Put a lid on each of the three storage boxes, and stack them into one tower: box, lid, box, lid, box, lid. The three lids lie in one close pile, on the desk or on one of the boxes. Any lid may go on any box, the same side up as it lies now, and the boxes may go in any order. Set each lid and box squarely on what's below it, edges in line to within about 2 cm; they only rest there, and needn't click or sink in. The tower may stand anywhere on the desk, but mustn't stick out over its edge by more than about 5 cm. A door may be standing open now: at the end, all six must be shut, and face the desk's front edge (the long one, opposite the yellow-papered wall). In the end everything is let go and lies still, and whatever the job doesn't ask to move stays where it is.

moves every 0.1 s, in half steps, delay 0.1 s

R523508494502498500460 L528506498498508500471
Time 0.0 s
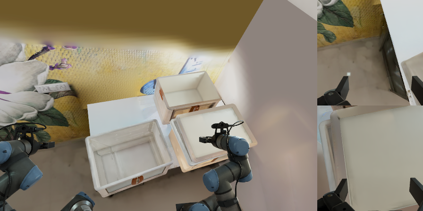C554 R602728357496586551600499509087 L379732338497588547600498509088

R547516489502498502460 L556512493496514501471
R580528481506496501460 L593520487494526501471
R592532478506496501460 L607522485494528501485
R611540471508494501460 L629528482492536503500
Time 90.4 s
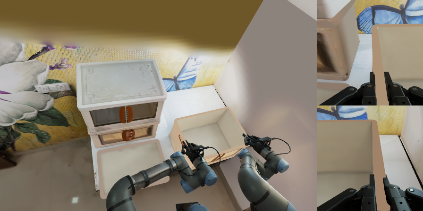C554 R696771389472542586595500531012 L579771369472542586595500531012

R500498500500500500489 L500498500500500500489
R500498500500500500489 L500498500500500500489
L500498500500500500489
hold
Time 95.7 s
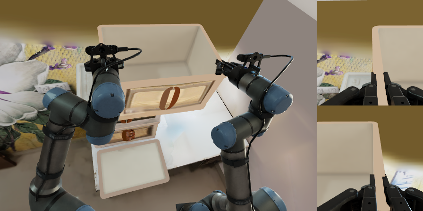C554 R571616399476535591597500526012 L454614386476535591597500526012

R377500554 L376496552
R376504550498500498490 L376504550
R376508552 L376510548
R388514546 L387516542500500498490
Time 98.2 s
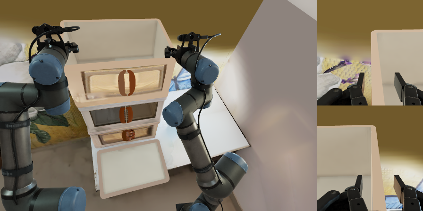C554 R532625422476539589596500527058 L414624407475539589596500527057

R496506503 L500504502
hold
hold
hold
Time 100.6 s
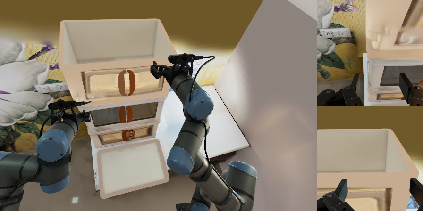C554 R518620390474529592596500527088 L431679351485568572598498522059

R463516485504498501500 L509660480483498497500
R463516485 L509660478483500497500
R464516487504500501500 L510660476483500497500
R464516487 L512658474483498497500
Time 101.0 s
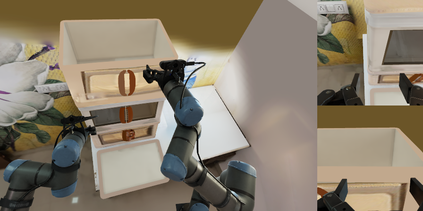C554 R512623388473527592596500528088 L433708347486575565597499523059

R464518489504500501500 L512658472483498497500
R462518490 L510658470483498497500
R462520490504500501500 L510660470483500495500
R462516490504500501500 L510658470483500495500
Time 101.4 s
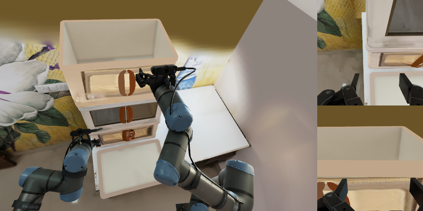C554 R505626386473525593596500528088 L435737342487582556597499524059

R460520490 L510658470483500495500
R462520490504500499500 L509658468483498497500
R462520490504502501500 L509658468483498497500
R460520490 L509660466481498497500
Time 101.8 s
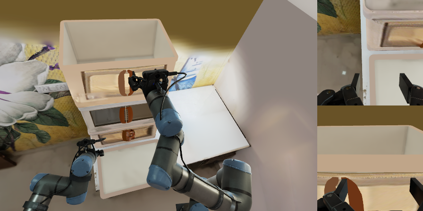C554 R498630384473523594596500528088 L436765337489588547597499525059

R460520490504500501500 L507660467481500497500
R460522490 L507660467481498497500
R462524490504500499500 L507656465483500495500
R460522490504502501500 L507654465483498495500
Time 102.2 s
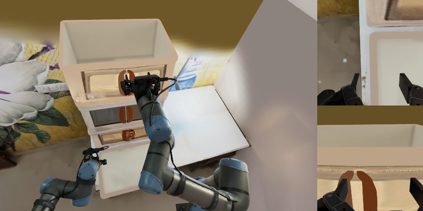C554 R491633382473521594596500528088 L438794331490593537597500526059

R464520491 L505640465483500495500
R467518493 L505630467485498496500
R473516494502502500500 L504606471488500498500
R475514496 L502594475490500498500
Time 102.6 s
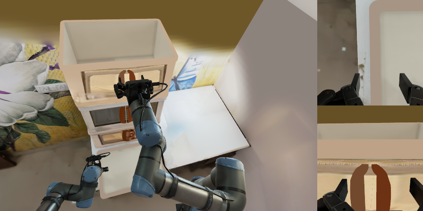C554 R484637380474518595596500526088 L438819324493596527597500526059

R486508498 L502552486494500499500
R494504499 L501524492
hold
hold
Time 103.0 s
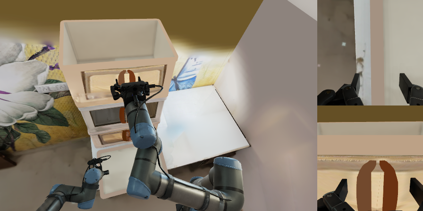C554 R483638380474518595597500526088 L439824323493597525597500526059

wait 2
R497500517 L500522500
R493500533 L500544500
R491502544 L502552498
R490502540 L502542498
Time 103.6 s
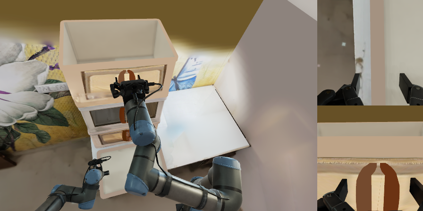C554 R482638384474518595597500526088 L439830323493596525597500526059

R492502530 L502522498
R494500523 L500510500
R496500515 L500502500498500500486
R496500515502500502500 L500502500498500500486
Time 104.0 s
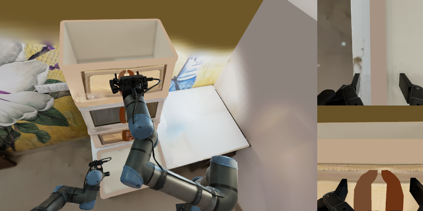C554 R481638389474518595597500526088 L439833322493597525597500526052

R498500510 L500500502500500500460
R499500508 L500498502500500500460
R499502504 L500498502500500500460
L500500498500500500471
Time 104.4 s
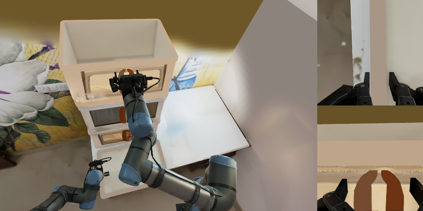C554 R481638390474517595597500526088 L439833323493597525597500526025

L500498500500500500475
L500498500500500500475
L500500500500500500475
hold
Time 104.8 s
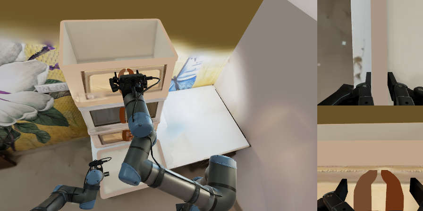C554 R481638390474517595597500526088 L439833323493597525597500526026

hold
hold
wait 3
R508500472 L500494500
R517500443 L500488500
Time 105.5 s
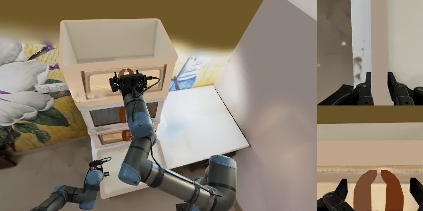C554 R481638388475517595597500526088 L439832322493597525597500526026

R545522426498496500500 L509486503
R571544436498494500500 L515490508
R600578468496490501500 L534496513
R610594493496488501500 L549500515
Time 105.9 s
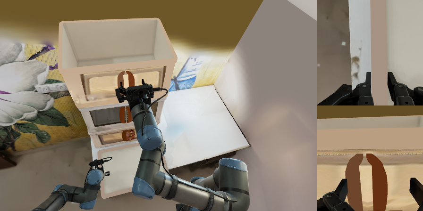C554 R492645379472518594596500529088 L441831323493597525597500526026

R620608514496488501471 L574500519
R618608518498490500471 L587500523
R617608520498490500471 L606500530
R617608520496490499487 L614502533
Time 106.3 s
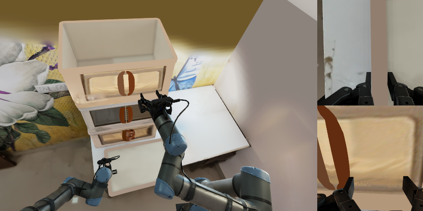C554 R515667382464520591593501536058 L459831328493597525597500526026

R616610518496492499500 L627500535
R618610516496494501500 L631500534
R615612512498496500500 L635500536500498500490
R617612510496496501500 L633502536
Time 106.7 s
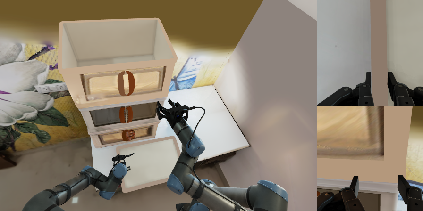C554 R534685385461522589592502539058 L479831333493597525597500526026

R615612508 L633502536
R616612506496498499500 L633502536
R616612502 L635500536
R617612500496498499500 L633500536
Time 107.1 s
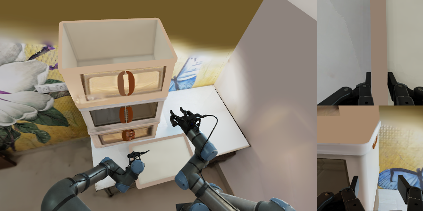C554 R555705386460525588591502541058 L503831340493597525596500527026

R615614498 L633502536500498500490
R615614498496500499500 L633502536
R615616496495502497500 L629502535
R616614494495502497500 L623502533
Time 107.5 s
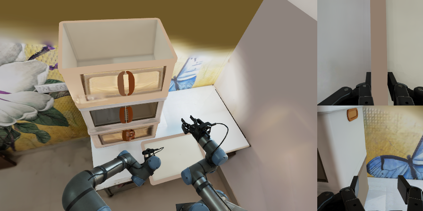C554 R578728386461528588591502540058 L530831347493597525596500528026

R614616492496502499500 L606502530
R614616490496502499500 L593502526
R614616488496504499500 L572502519
R613616486495504497500 L561502515
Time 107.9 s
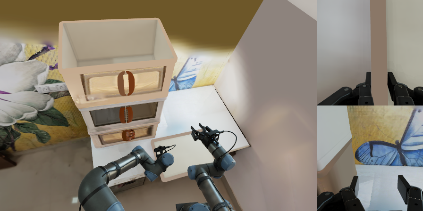C554 R599749385463530588592502539058 L546831352493597525596500528026

R613616486496504499500 L540502510
R613616484495504497500 L530502510500498500490
R613616482 L513504506
R610616481496504499500 L507508503
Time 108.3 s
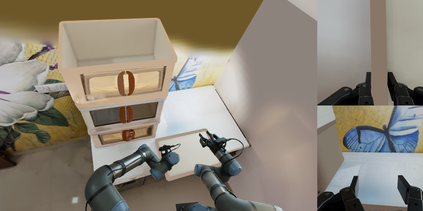C554 R619770382465533588593501536058 L551831353493597525596500529026

R612618478498504498500 L500506500500500500533
R610616479498506498500 L500504500500500500533
R610616477 L500502500500500500533
R610616477498504500500 L500500500500500500525
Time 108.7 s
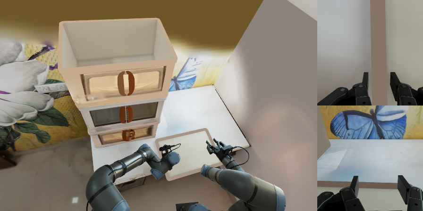C554 R640791378468534588594501534058 L551831353493597525596500529051

R609616475500504500500 L500470500500500500513
R605614473500506498500 L500440500
R595604475502506498500 L501426504519500505500
R586596479 L501436506538502508500
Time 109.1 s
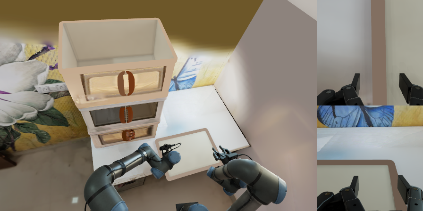C554 R656809374471534589595500531058 L551824353492596526596500529058

R572580483502504500500 L501466508555502514500
R562570484 L501484508557502515500
R535540490 L501500508559502517500
R514518496 L499504506559502517500
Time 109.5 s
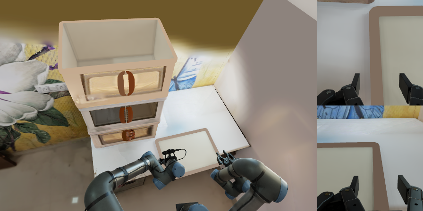C554 R668822371473534590596500529058 L551820355483577562596499527058

L497508505561500517500
L498510500561500517500
L495518497560498519500
L495522495560496519500
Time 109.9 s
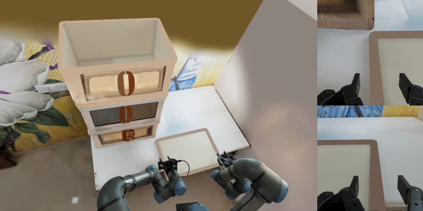C554 R668822371473534590596500529058 L551821355477550583596499527058

L497516496538496512500
L500508498517498505500
hold
hold
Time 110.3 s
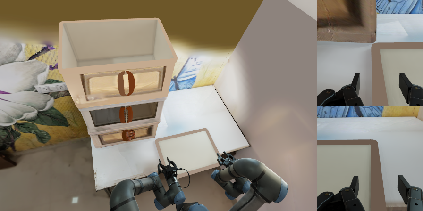C554 R668822371473534590596500529058 L550824354473534590596500528058

L500496502
L500496502
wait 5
R502522500 L502518500
R502546502500502500500 L504538499
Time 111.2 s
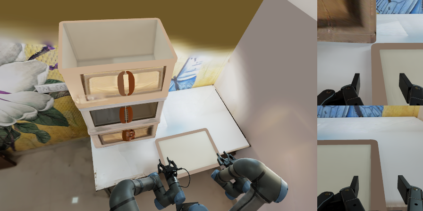C554 R668823371473534590596500529058 L551824355474534590596500528058

R502556502 L504546499
R502548502 L502542498
R500526500 L502524498
R500514500 L500514498
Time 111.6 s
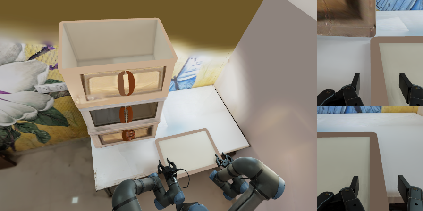C554 R668831371474534590596500528058 L551830355474534590596500528058

R500502500498500500486 L500506498500500500486
R500504500498500500486 L500506498500500500486
R500502500498500500460 L500506498500500502460
R500500500500500500460 L500506498500500502460
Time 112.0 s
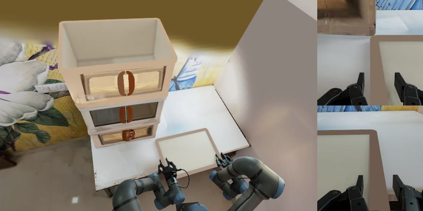C554 R668831371474534590596500528036 L551830355473534590596500528037

R500500500500500500460 L500502498500500502460
R500498500500500500472 L500500500500500500471
R498498498500500500475 L500500500500500500475
R498498500500500500475 L500500500500500500475
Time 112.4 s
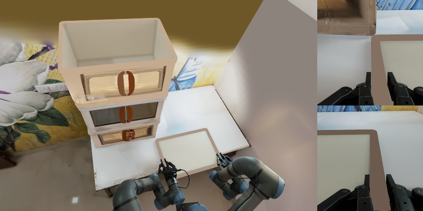C554 R668831371474534590596500528026 L551830355473534590596500528025

R498500500500500502475 L500500500500500500475
hold
hold
hold
hold
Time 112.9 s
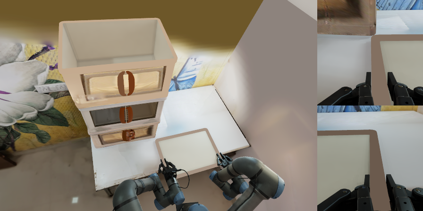C554 R668830371474534590596500528026 L551830355473534590596500528025

R500478500510500500490 L500478500508500501490
R500456500521500503490 L500456500519500503490
R502426486518502501490 L503430493516502501490
R506414471506504499490 L504422487508504499490
R507400454489506496490 L503414481489506496490
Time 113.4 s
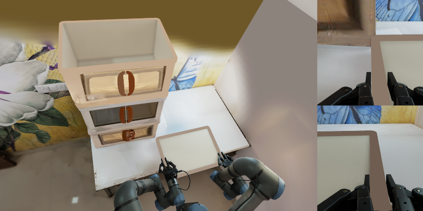C554 R669818368475527593597499526026 L551819353474527593596499527025

R508398448479506493490 L505410479481508493490
R504392447475508494490 L501402478475508494490
R502388451477508494490 L499396482477508494490
R496380460485506496490 L494382485485506496490
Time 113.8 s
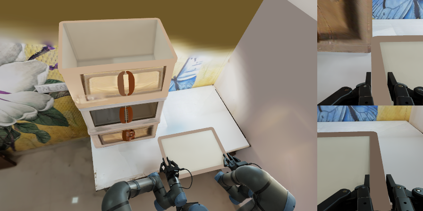C554 R669801360480539590598499522026 L551805350479540589597499523025

R492372465491504497490 L492372487491506497490
R487366472500504500490 L489362492502504500490
R486366476506504501490 L487358494504504499490
R483368482510504502490 L483358497510502500490
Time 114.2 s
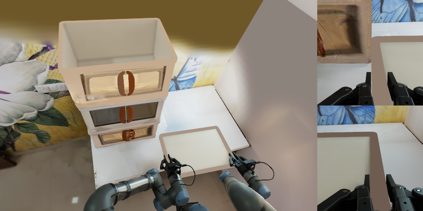C554 R667775354483541590598499519026 L549779348482541589598499520025

R482368487512502502490 L483356497512502502490
R480368491514502502490 L481356497516502501490
R480370491516502501490 L481356497516502501490
R478370491516502501490 L479356497516502501490
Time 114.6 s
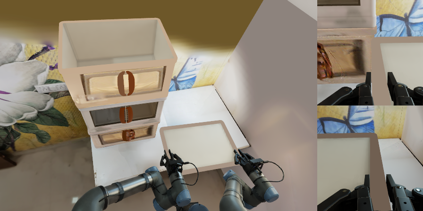C554 R664755353484534593598499518026 L546757348483534592598499519025

R478370489514502502490 L479356497514502502490
R476368490512500502490 L477356495512502502490
R476370490510500502490 L477358495512502500490
R476368488509500503490 L477358494508502501490
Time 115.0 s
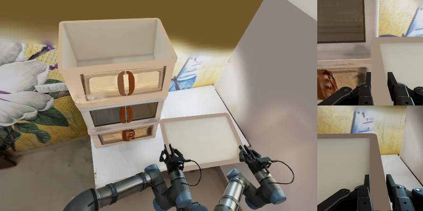C554 R660729351484525595599499517026 L542729347484525595599499517025

R475368486506502501490 L476358492506502501490
R475366482 L474358490
R475368480502502500490 L474360490
R472366478498502500490 L474362488498502500490
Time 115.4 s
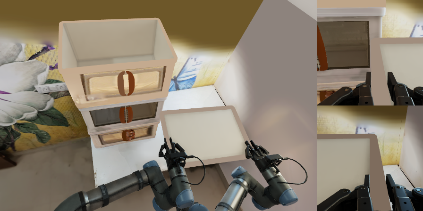C554 R657708348485523596599499516026 L538708346484524596599499516025

R472366476 L472362488
R472366474496502501490 L471362484496504501490
R473366472496502501490 L473364484496504499490
R473366470494504501490 L473362482494504499490
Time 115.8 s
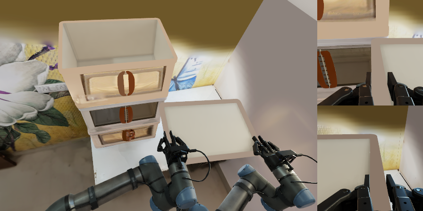C554 R652685343486526596599500514026 L534684343486526596599500514025

R473366470 L473364480
R471370470 L470364478
R471370470 L470364478500502500490
R469370472 L470364478
